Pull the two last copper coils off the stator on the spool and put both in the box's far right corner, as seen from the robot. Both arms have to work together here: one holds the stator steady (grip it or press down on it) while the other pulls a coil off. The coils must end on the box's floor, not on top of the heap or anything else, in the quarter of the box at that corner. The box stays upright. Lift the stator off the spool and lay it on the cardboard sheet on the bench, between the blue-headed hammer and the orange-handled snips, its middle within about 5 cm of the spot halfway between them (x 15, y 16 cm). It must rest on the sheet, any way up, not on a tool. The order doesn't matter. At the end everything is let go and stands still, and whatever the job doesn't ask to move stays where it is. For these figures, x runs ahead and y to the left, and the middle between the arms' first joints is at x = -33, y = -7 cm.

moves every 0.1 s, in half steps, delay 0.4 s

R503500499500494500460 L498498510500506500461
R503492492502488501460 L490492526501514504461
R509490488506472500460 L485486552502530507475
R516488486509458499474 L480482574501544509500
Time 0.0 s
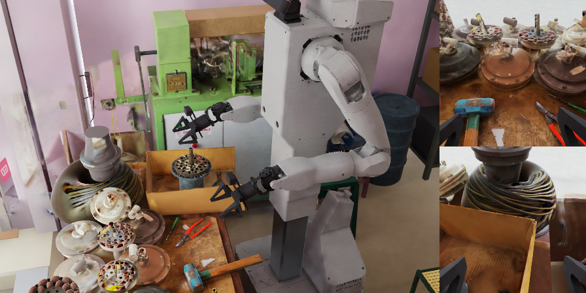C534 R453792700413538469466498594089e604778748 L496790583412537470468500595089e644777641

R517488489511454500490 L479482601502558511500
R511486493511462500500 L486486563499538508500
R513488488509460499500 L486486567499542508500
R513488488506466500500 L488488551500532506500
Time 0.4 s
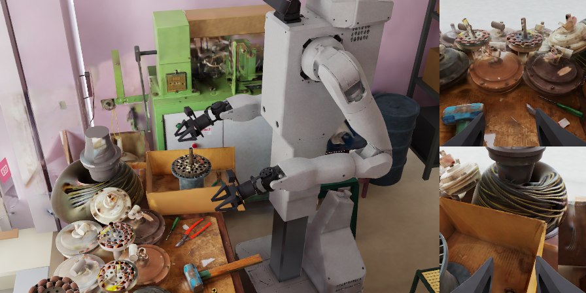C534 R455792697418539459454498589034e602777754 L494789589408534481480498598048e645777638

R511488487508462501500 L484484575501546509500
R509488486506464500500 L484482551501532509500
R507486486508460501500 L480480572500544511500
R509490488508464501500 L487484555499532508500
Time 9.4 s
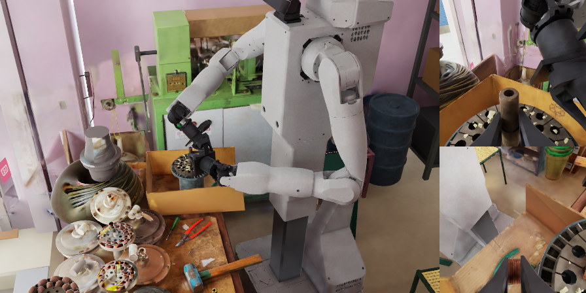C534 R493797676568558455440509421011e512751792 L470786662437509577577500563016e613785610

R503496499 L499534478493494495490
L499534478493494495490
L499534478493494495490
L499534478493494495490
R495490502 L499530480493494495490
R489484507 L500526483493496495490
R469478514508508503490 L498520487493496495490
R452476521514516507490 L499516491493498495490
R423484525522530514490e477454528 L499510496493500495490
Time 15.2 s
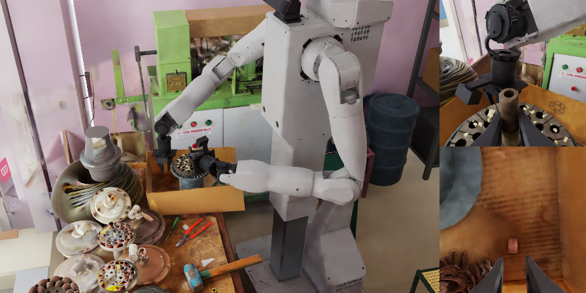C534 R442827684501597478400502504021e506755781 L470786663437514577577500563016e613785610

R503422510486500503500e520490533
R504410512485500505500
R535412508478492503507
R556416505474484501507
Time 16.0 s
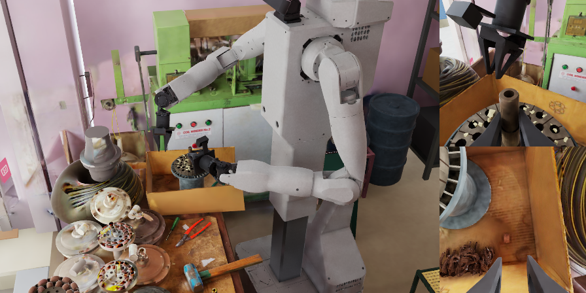C534 R441797685496591458400496502025e510749793 L470786663437514577577500563016e613785610

R622494446459460489500
R584504445469470491500
R539498452478482496500
R522496463484488498500
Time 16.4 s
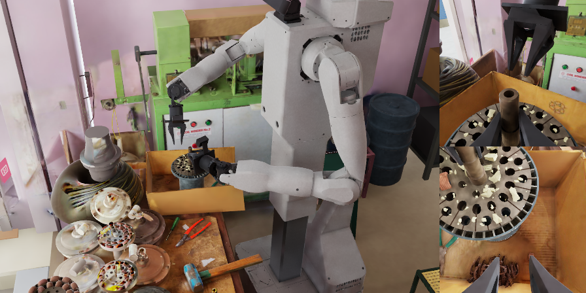C534 R461790682508579439402496482027e519746802 L470786663437514577577500563016e613785610

R509498480492492499500
R505498491496496499500
R501498496
hold
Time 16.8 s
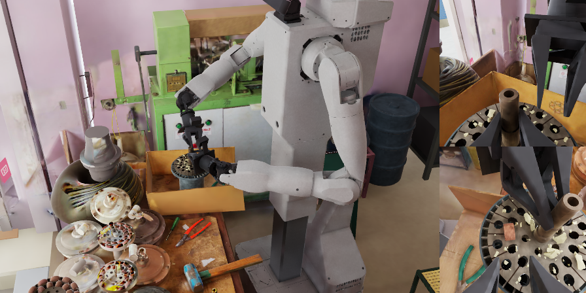C534 R477790671525563427407495464027e525751801 L470786663437514577577500563016e613785610

hold
hold
R503500497
R507502492
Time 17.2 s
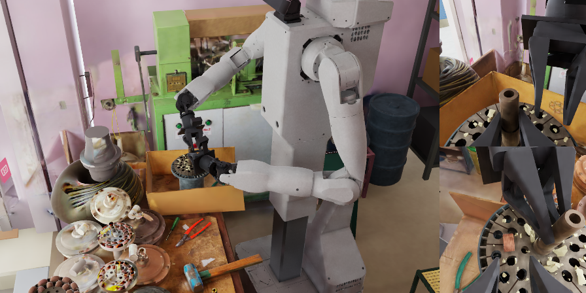C534 R478790669527562426408494462027e525753799 L470786663437514577577500563016e613785610

R514506484500502500500
R520508473
R521510471498502499500
R522510474498502499500
R514512484
R510514491
R506514494
R506512496
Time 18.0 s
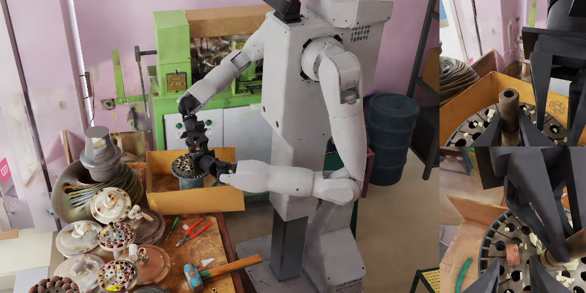C534 R480792666526562426407495463027e526755797 L470786663437514577577500563016e613785610

R503512499
R502512501
R502512501
R503510499
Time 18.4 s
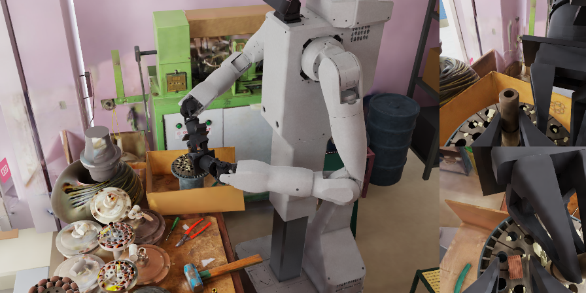C534 R482794663526561425407494463028e526757796 L470786663437514577577500563016e613785610

R504508499
R504506499
R504506499501500498473
R504506499501500498473
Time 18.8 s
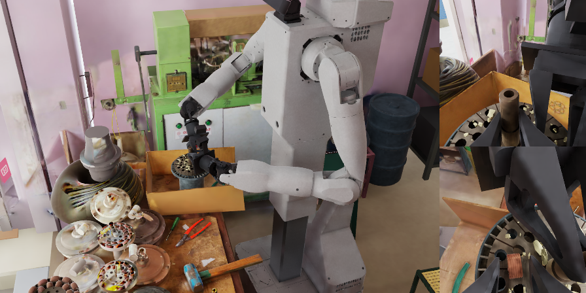C534 R481795663525561425407494463028e527757795 L470786663437514577577500563016e613785610

R503506499500500500487
R502506501500500500490
R502506501500502500490
R502506501503502499490
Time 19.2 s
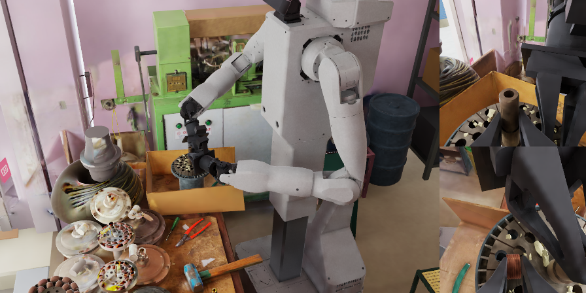C534 R482796663526561425407494463013e527758795 L470786663437514577577500564016e613785610

R504506501
R504504501
R504504501
R504504501
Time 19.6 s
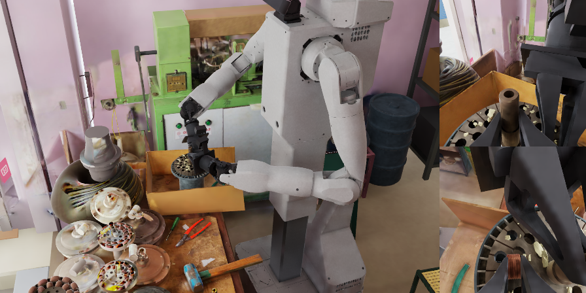C534 R481796663525561425407494464012e527758795 L470786663437514577577500564016e613785610

R504504501
R504504501
R504504501
R502504501
R500496506
R498488512
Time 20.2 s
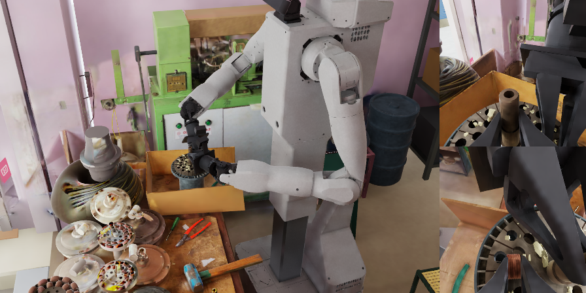C534 R481796663525561425407494464012e527758795 L470786663437514577577500563016e613785610

R481478536508506503490
R467474556517510506490
R438478582532520512490
R419488594541528515490
R393494574539532521490
R373496550537532522490
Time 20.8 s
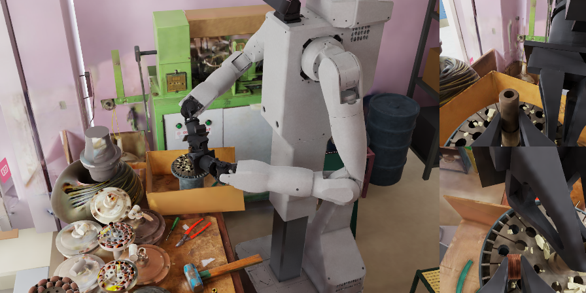C534 R481795667523565427406496466012e527755797 L470786663437514577577500563016e613785610

R367496520530532522490
R368502506524530521490
R391528495520522516490
R415552495520518509490
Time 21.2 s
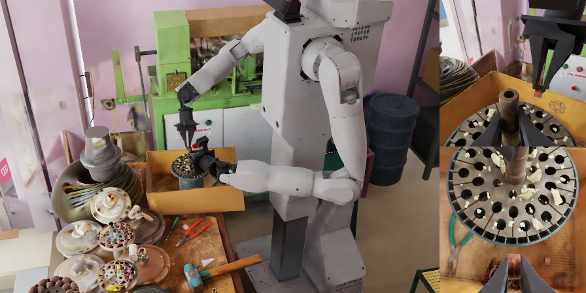C534 R464795684503585447401494485012e522746804 L470786663437514577577500563016e613785610

R453572494519510500490
R481578489514504497490
R491568490510502495490e498532459
R492556493508500495490e501530462
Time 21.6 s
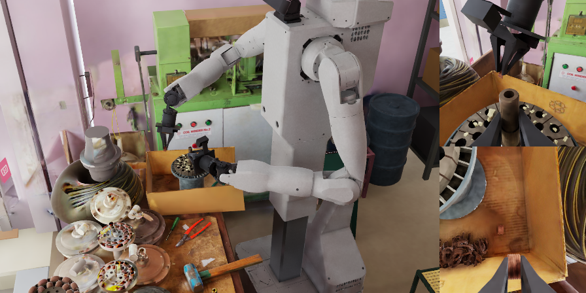C534 R440800688483593466402482501012e513749795 L470786663437514577577500563016e613785610

R499544491506500496490
R498536493505500498490
R498536493505500498490
R493536495
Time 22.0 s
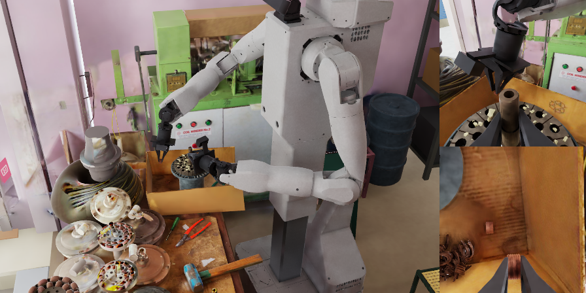C534 R436816687483596478401483503011e510754787 L470786663437514577577500563016e613785610

R492532493
R496534492
R496544494e516528474
R499554496e522532470
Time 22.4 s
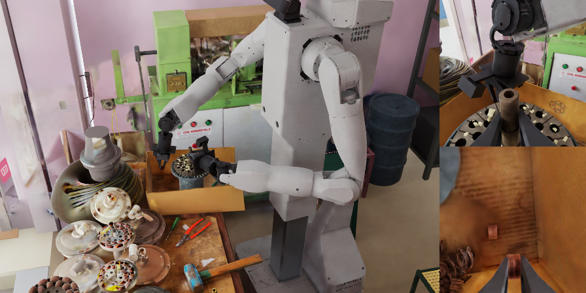C534 R437825688486598483401486502011e510757782 L470786663437514577577500563016e613785610

R510552491
R505540491
R498520495
R497508497
